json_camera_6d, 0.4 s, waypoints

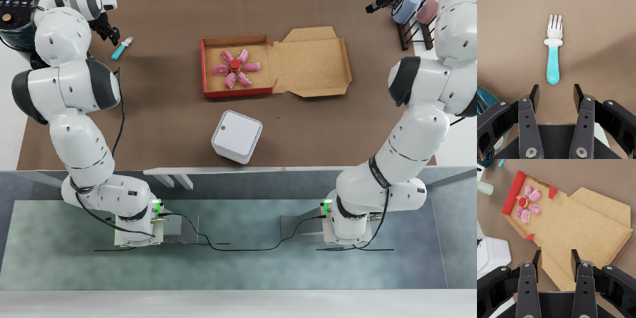R 459 -518 1045, -71 25 65, 57 -33 75, 39. L -513 -474 1206, -3 30 95, 88 47 -12, 50. Camera 1131, 0 -27 -96
{"right": {"position": [0.459, -0.518, 1.045], "rotation": [-0.405, -0.910, -0.087, 0.572, -0.327, 0.752], "gripper": 0.039}, "left": {"position": [-0.513, -0.474, 1.206], "rotation": [0.481, -0.832, 0.277, 0.876, 0.467, -0.117], "gripper": 0.050}}

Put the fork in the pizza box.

{"right": {"position": [0.459, -0.518, 1.045], "rotation": [-0.405, -0.910, -0.086, 0.573, -0.326, 0.752], "gripper": 0.039}, "left": {"position": [-0.514, -0.460, 1.283], "rotation": [0.502, -0.830, 0.242, 0.865, 0.482, -0.140], "gripper": 0.050}}
